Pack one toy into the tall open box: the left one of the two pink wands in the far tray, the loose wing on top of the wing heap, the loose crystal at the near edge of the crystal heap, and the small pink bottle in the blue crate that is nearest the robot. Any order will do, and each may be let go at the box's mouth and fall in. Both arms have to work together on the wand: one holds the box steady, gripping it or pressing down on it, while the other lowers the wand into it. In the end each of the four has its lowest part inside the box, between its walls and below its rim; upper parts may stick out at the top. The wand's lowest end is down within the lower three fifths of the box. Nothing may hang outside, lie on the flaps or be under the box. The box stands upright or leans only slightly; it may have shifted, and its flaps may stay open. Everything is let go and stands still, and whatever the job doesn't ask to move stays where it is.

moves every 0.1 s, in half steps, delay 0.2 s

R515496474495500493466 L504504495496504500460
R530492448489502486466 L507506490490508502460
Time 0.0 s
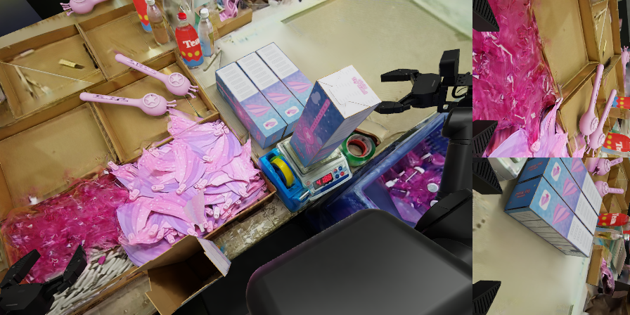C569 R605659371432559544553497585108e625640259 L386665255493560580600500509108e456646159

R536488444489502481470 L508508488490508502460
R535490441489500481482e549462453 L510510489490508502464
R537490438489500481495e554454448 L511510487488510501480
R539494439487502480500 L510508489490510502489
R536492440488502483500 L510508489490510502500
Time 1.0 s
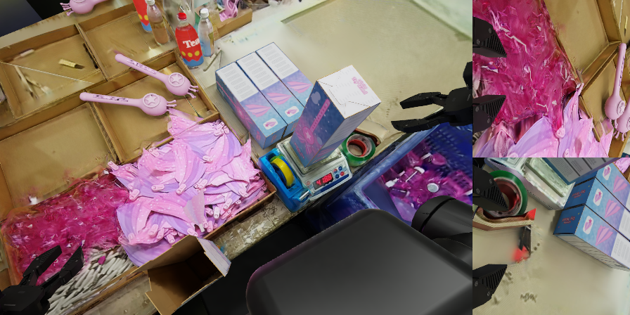C569 R622654342453583531554499584074e641624240 L389669250502572569600503494052e449639153

R535490441488500483500 L510510489488510501500
R538492436489500481500e524436451 L511510487488510501500
R536494440489502481500e522428451 L509510486491508500500
R539498434486502482500 L509510486491508500500
R537500433486502482500 L509510486488510501500
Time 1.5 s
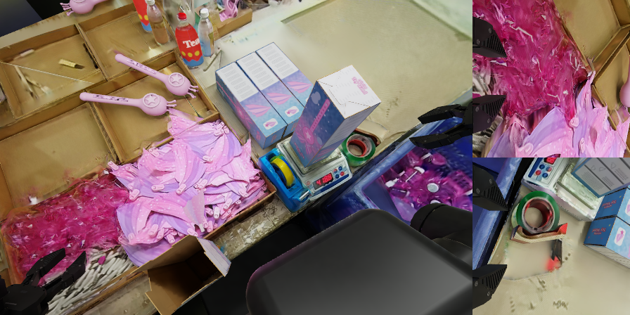C569 R629652329466591524555499584074e646612231 L391670248506577563599503486052e445636150

R533500436486502482500 L509510486488510501500
R530506437488502483500e504434455 L509510486488508501500
R531512435488502483500e501430452 L511510487488508501500
R532512433486502482500 L510508489490510502500
R526520437488502483500 L510508489490510502500
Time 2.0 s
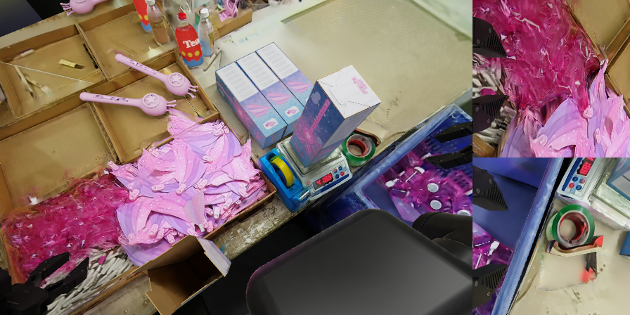C569 R638653313480597514556500583074e648599220 L393672245510583555598503479052e441631149

R524528436488504483500 L511510487488510501500
R519532438487504485500e489458468 L511510487490508502500
R514538443488502488500e489462472 L511510487490508502500
R513544442487502489500 L511508487488510501500
R510544447489502490500 L510506489491510500500
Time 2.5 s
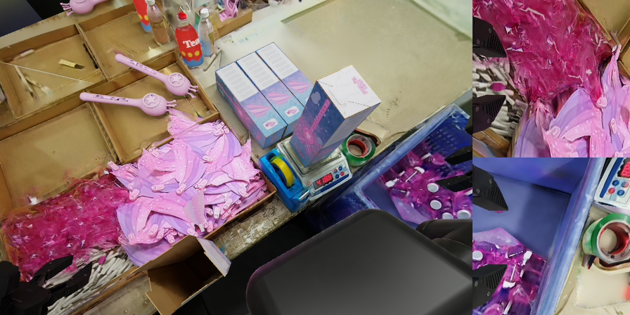C569 R645660297496600504558499581074e645589211 L395674242512588546595502470052e438627147

R505528467494502495500 L508506493496506500500
R502522472495502496500 L505508494496504500500
R506522474496502494500 L505506494493504501500
R502522472495502496500 L503504493493504501500
R502518477495502496500 L505504494
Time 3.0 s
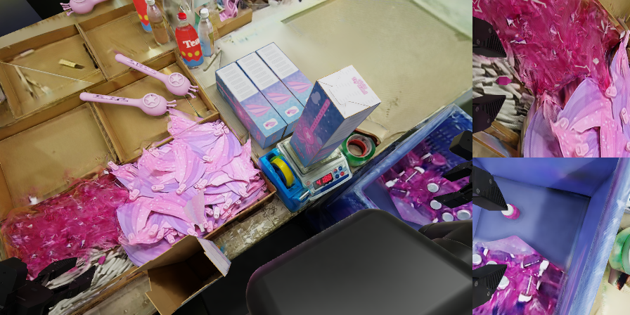C569 R647667290502600499560499580074e644585207 L397675240514590541594501465052e436625147

R502516481 L504504495497504501500
R501512485 L506502496
R502510487496500498500 L504502495498502499500
R501510489e505486504 L504502497498502499500
R500508491 L502502496
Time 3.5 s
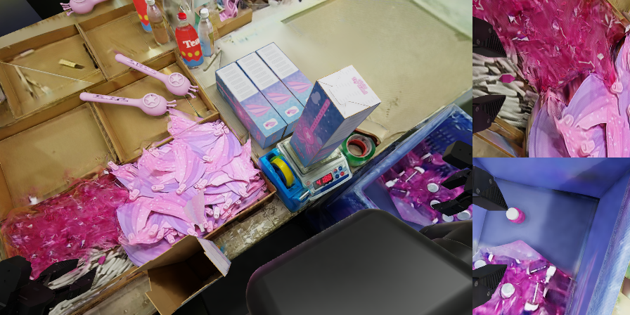C569 R648671285505600497560500580074e643584206 L397676239514591538593501463052e435623147

R501508489496500498500 L502502496496502500500
R501508489 L502504496
R499504493 L504502497
L504502497
hold
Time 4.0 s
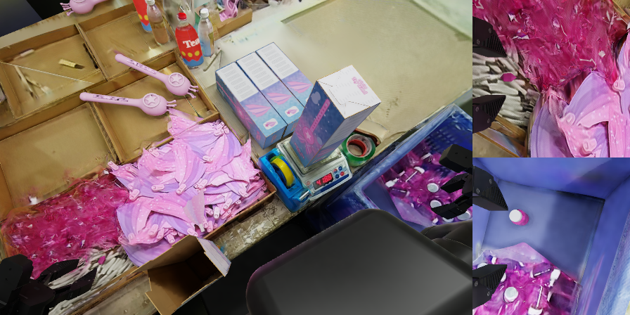C569 R648673283506600495561500580074e643582206 L397676239514592536592501462052e434623147

hold
R501514494 L504522506
R502526487 L506542514
R502530483 L507552517
R502530483 L507550517
R504532482 L506542514
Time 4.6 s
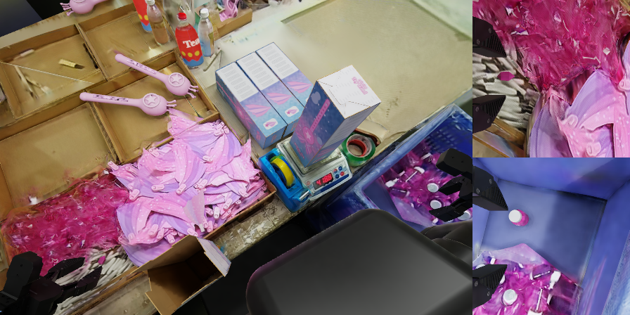C569 R648676282507600495560500580074e642582205 L398681240514592536592500462052e434624148

R504532482 L506532512
R502532483 L502522510
R502532483 L501516507
R502532483e502494501 L500508504500500500460
R503530484e503492504 L499502502500500500460
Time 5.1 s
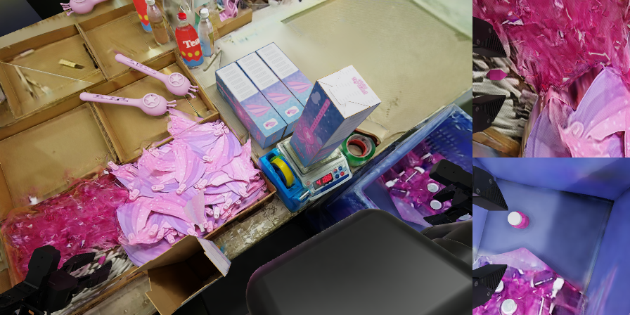C569 R649684277507600495560500580074e641583204 L400690243515592536592500462052e434626150

R502530481 L497500501502500501460
R502532481 L496504498500500500475
R502532483 L498504499500500500486
R503532484 L498504499500500500486
R503532484501502498500 L499504497500500500486
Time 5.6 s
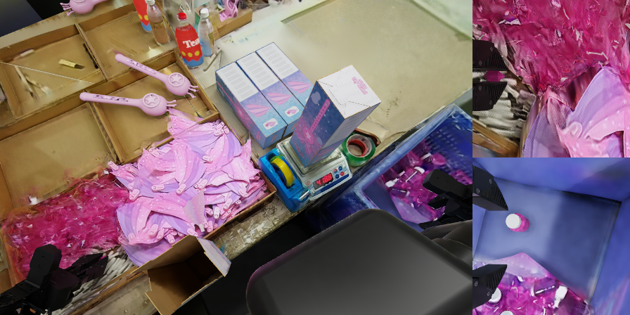C569 R650692274507600495560500580074e641583203 L400690244515592536592500461015e434626150

R502530483e505494507 L499504497
R499530484e508492511 L499474497
R505528480 L501444498
R502520487 L498446504
R501518489 L508446506503506499490
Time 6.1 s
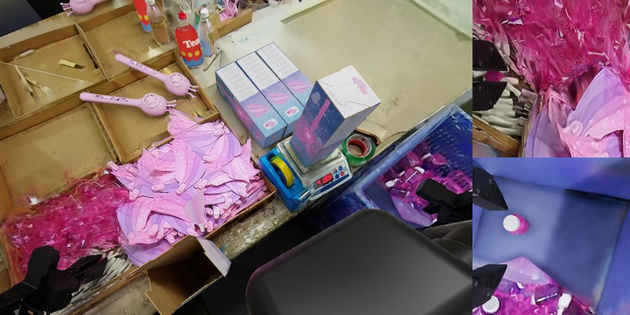C569 R650699270507600496561499579074e641583204 L400685243515592536592499462015e434625150

R502522492 L519436502504512495490
R503520490 L513436504506512496490
R502520492e508496511 L520440501507514495490
R502522492e509496513 L530434501508520493490
R502520486 L530434503508520493490
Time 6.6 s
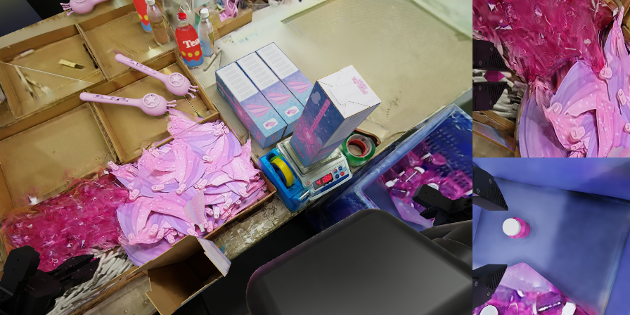C569 R650704268507600496561499579074e641584204 L404672243522590537589497454015e431622149

R502520486 L530434503508520493490e483472494
R503522488 L531432504508520493490e481466493
R502522492 L527436500507520495490
R500522491 L530436499508522493490
R500522491 L531432500509522491490
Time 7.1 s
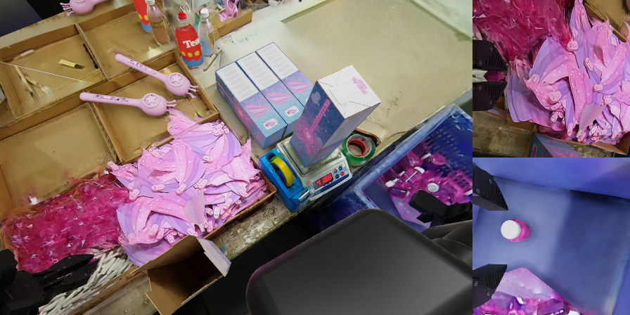C569 R651708265507600495561499579074e642585205 L412657243535586537580493440015e429617148

R503520490e508500511 L528434502511520492490e479462497
R502520492e509500513 L528434502510518494490e478454494
R503522488 L526438497505520494490
R502522487 L530438499506520492490
R501522489 L529436501509520491490
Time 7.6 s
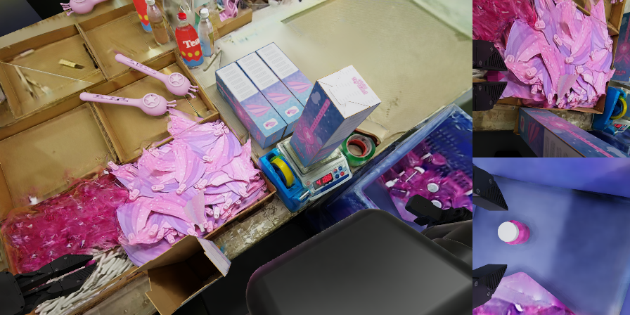C569 R651714263507600495561499579074e643586206 L421639243551579534565491425015e424610148

R501522489 L530432501511522492490e480464504
R502520492 L529436501510520494490e479456501
R502512496 L528440498507518495490
R500506500 L532436498507520490490
L529436501509520491490
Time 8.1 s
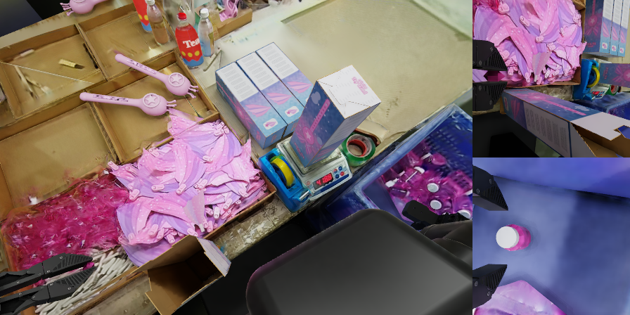C569 R651718260507600495561499579074e643588206 L429625242562573530552492415015e420604150

Re508494511 L529436501510520494490e480466513
Re508494511 L531432500510522494490e480462515
R504500497 L530438499508520493490
L530438499507520490490
L530436499509520491490
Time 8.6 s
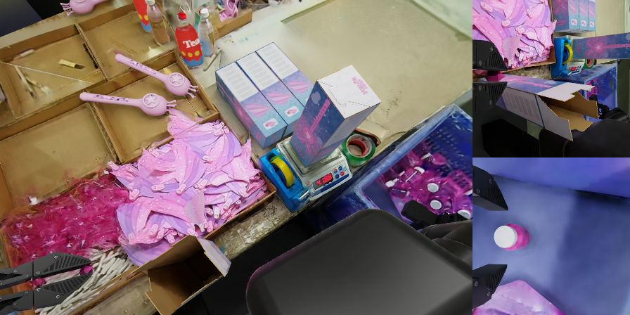C569 R651718261507600496561499580074e643588207 L437609242573565522534494406015e415598154

L527440500510518494490
L516462499506512496490
L514468498505510498490
L516466499504510495490
L516468499505510498490
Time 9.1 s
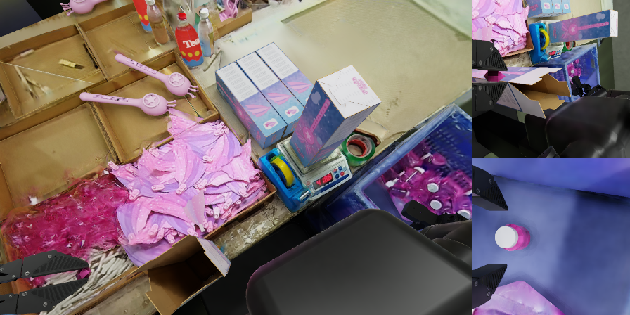C569 R651718261507600495561499579074e643588207 L444596242580558514520497402015e411593159

L512474499505508498490
L510478498504508497490
L507482499503506499490e496482503
L507484499503506499490
L505488498
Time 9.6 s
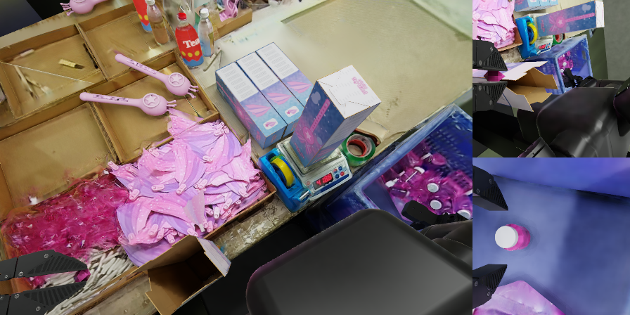C569 R651718261507600495561499579074e644587208 L447590242582556510513499401015e410590161

L505488498503504499490
L507488499
L507488499503504499490
Re505494507 L504490500
Re505494507 L502494501
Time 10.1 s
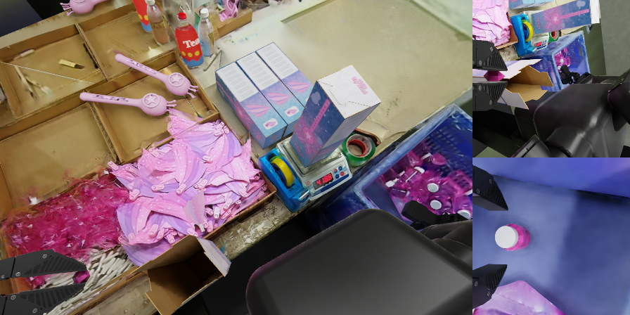C569 R651718261507600495561499579074e644587208 L448588241583555509511499401015e409588162

L501496498
L501496498
L501496498
L501496498
hold
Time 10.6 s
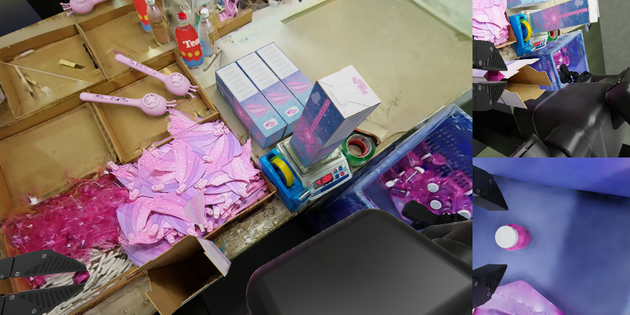C569 R651718261507600495561499580074e644587208 L448587242583555508510500401015e409588162

hold
hold
hold
R501518498500500500488 L531502500501502494490
R503536499500500500488 L560506500501504489490
R499536502499498502490 L561512498499506493490
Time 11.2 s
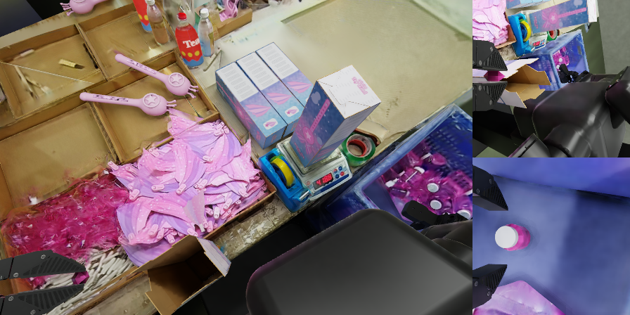C569 R652719260507600495561499579073e644587209 L449586241584554509510501400015e409588162

R498538504 L562512497499506493490
R499542502 L568512497499506488490
R497538501 L562512497498504490490
R499532502 L562512497498504490490
R499530502 L568510497498506490490
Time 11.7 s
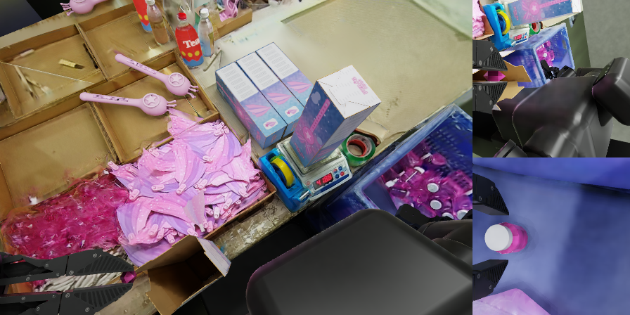C569 R653728259507600494561500580062e645594211 L465588242589546506506501400015e410589161

R498526504 L560512496499506493490
R497524505 L533508496499504497540
R498522504 L510504498498502499540
R498514504502500501460 L503504499498500499540
R497506505502500501460 L502504501498500499521
